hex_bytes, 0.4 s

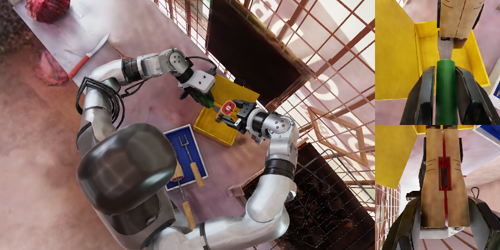R 105 685 219, -60 64 48, -63 1 -78, 42. L 63 761 265, 61 62 -49, -62 -1 -79, 18. Camera 867, 0 97 25, 100 0 0

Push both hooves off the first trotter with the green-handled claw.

8058008017FE805808FFF75C80587F8028007FFFFF
